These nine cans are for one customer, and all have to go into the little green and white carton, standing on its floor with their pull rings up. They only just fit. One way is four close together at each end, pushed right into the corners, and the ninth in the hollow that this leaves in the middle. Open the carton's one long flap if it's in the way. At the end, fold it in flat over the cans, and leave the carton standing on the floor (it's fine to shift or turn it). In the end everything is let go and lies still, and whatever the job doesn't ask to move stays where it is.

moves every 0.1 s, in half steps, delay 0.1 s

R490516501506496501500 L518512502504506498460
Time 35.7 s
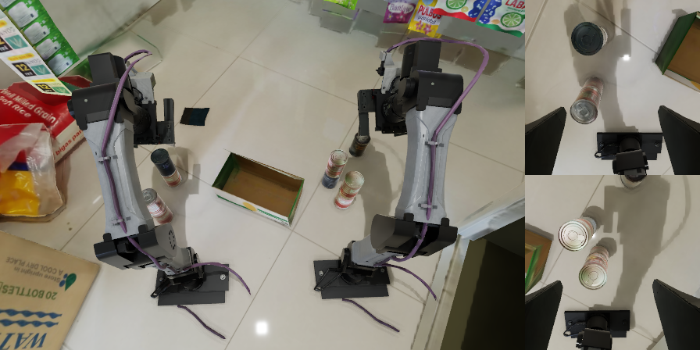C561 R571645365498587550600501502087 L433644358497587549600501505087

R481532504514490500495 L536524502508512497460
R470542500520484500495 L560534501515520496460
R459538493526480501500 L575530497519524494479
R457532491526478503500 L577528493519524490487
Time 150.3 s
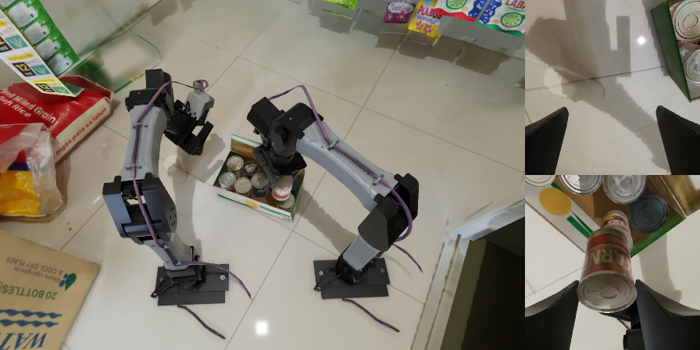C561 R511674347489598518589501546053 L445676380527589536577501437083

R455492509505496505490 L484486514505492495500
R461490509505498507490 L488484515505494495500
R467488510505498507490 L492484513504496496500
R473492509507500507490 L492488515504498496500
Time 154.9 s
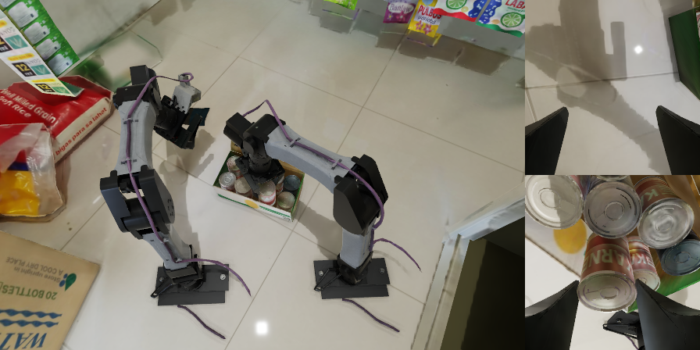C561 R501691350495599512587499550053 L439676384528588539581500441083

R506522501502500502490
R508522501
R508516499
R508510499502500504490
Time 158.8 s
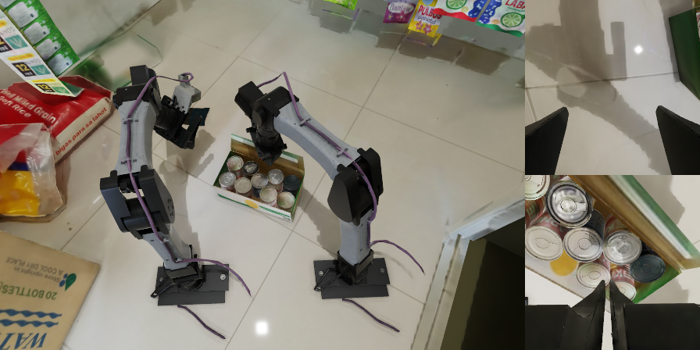C561 R504680368493598520595500532004 L439676384528588539581500441083

R527484578504518500500
R531484592506520501500
R528492572504516500500
R528508568502516498500
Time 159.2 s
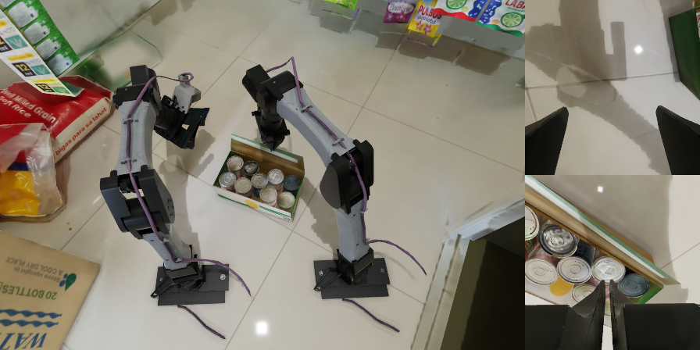C561 R507679380494597523597501523004 L439676384528588539581500441083

R528520570498520498500
R529528576498522498500
R528552552492522497500
R521566525490520497500
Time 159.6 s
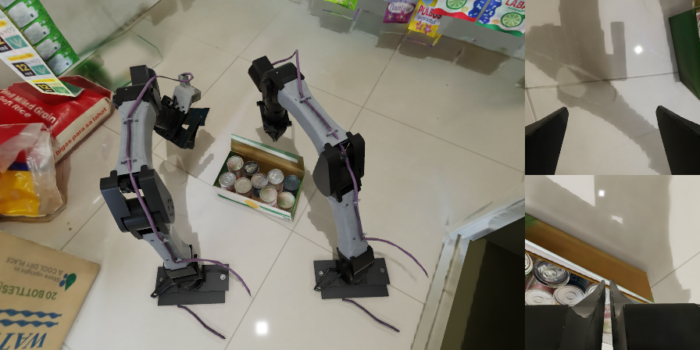C561 R509683389496597522599501515004 L439676384528588539581500441083

R513572510490518499500
R505554476488514497500
R496530451490510497500
R487500436496508500500
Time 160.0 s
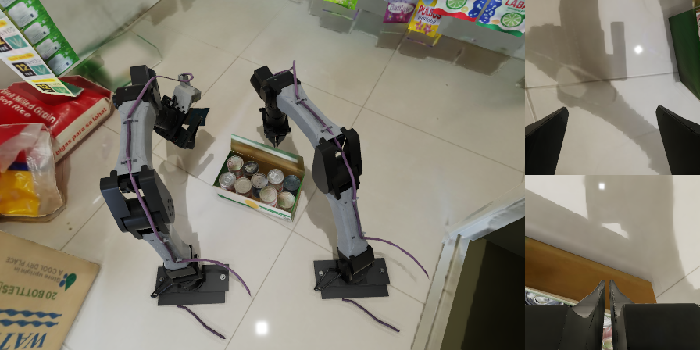C561 R510694389499598517600499508004 L439676384528588539581500441083

R476468427
R470450430507502505500
R475452443509504505500
R488466464507504505500
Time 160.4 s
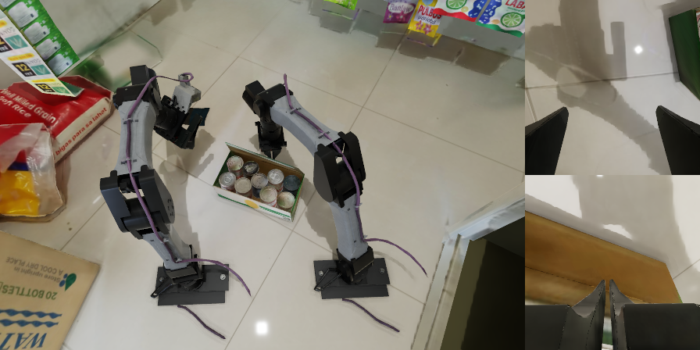C561 R505694376500599515600499507004 L439676384528588539581500441083

R492482467504504502500
R494490469
R494490469
R496484479506502503500
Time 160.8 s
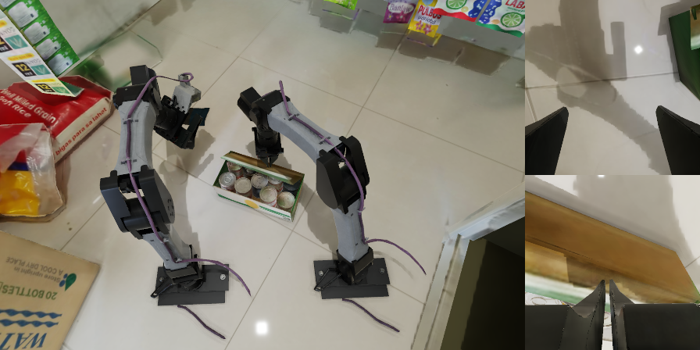C561 R503695371501599514600498506004 L439676384528588539581500441083

R499484488505504505500
R501488490506504503500
R501492490506502503500
R501488492
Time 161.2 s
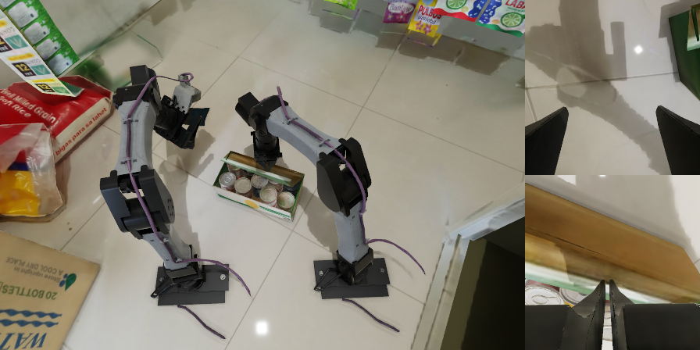C561 R502696370500599515600499505004 L439676384528588539581500441083

R501494492
R501500492
R501504492
R501504492
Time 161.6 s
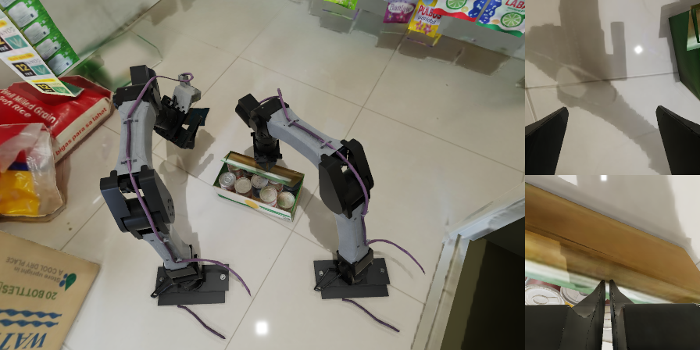C561 R502696369499598517600500505004 L439676384528588539581500441083

R503504492
R501504492
R501504492
R501504492
R501504492
R501504492
R501504492
R503484492502500502500
R503464490507500507500
R508444481515502508540
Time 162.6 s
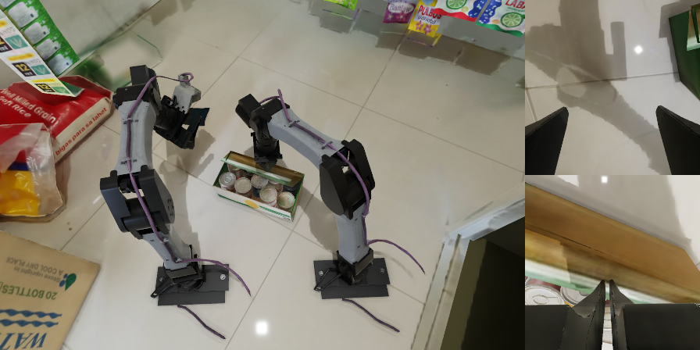C561 R503696369499598518600500505004 L439676384528588539581500441083

R513424475525504509540
R525406461536508506540
R536404450542512501540
R544410447545514495531
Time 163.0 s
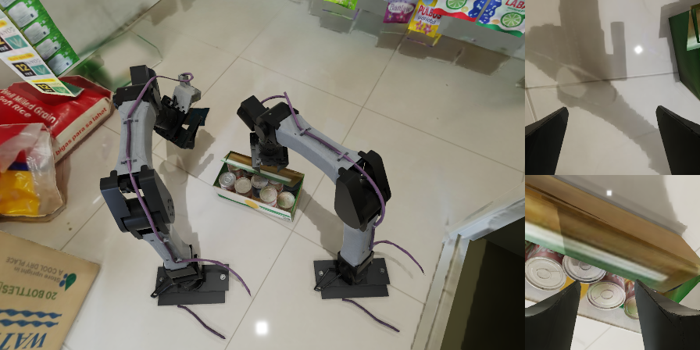C561 R504687363496596528600503505061 L439676384528588539581500441083

R546418453545518493512
R542440469535518494500
R541458481527516493500
R531476494517512494500
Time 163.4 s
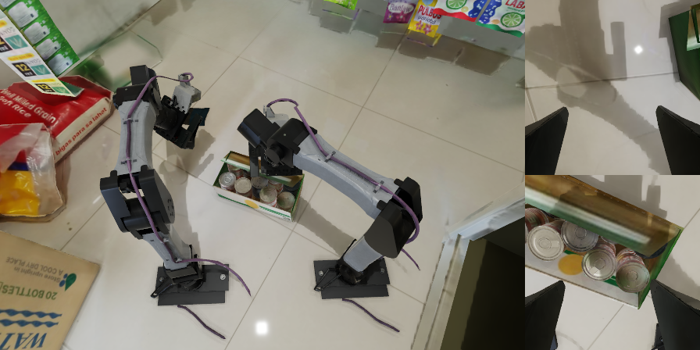C561 R508674354498588548600502500083 L439676384528588539581500441083

R524486499509508493500
R520490500507506495500
R516490500504504496500
R514490500
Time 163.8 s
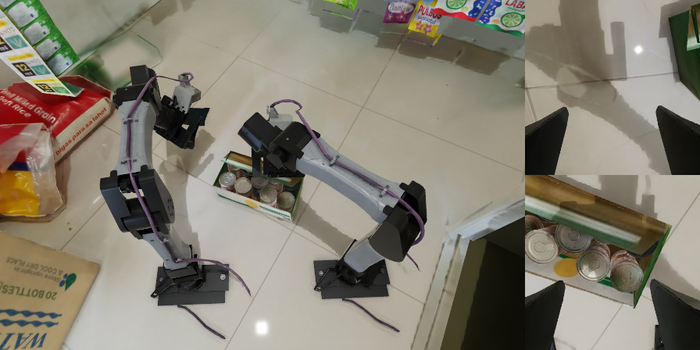C561 R509674354501586551600500498083 L439676384528588539581500441083

R514490500
R514490498
R514490498
R514490500
R514490498
R514490498
R514490498
R514490498
R514492498
R510490499
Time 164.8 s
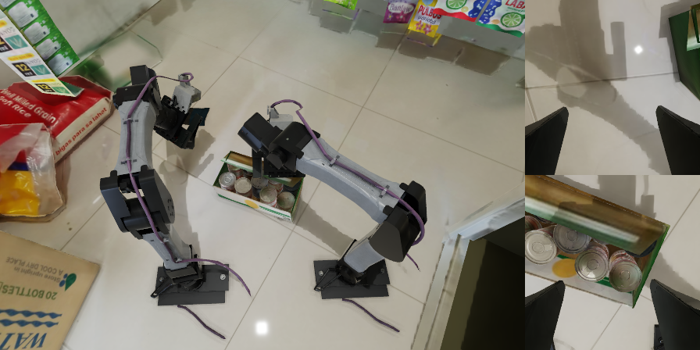C561 R510674354502586551600499498083 L439676384528588539581500441083

R508494501
R506496501
R506496499
R506496499
R506496499
R506496499
R506496499
R504496500
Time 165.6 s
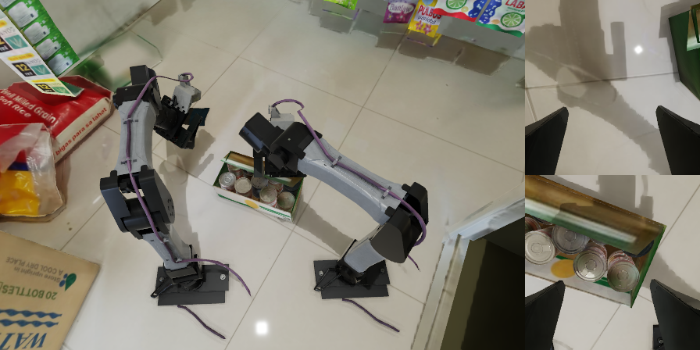C561 R511673354502586552600499497083 L439676384528588539581500441083

hold
hold
hold
hold
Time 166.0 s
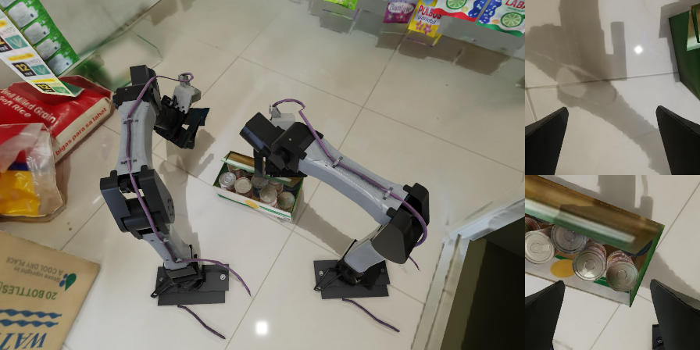C561 R511673354502585552600499497083 L439676384528588539581500441083

hold
hold
hold
hold
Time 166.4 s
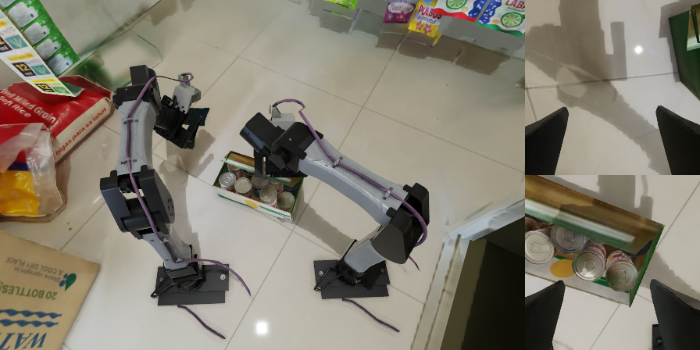C561 R511673354502585552600499497083 L439676384528588539581500441083

hold
hold
hold
hold
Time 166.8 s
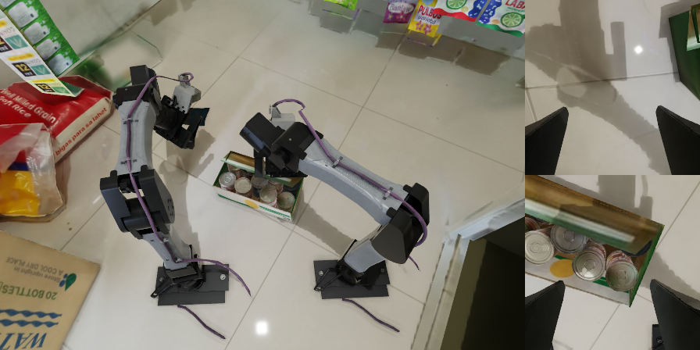C561 R511673354502585552600499497083 L439676384528588539581500441083

hold
hold
hold
hold
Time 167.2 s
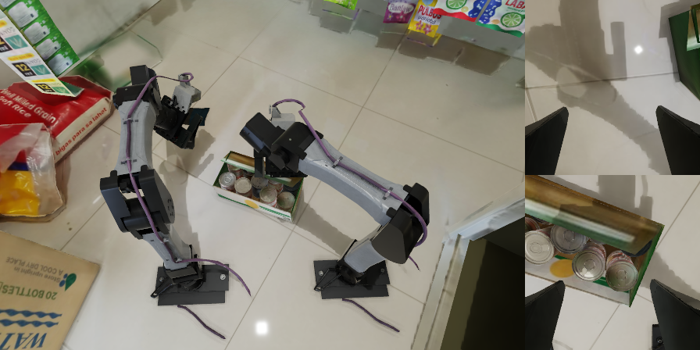C561 R511673354502585552600499497083 L439676384528588539581500441083

done
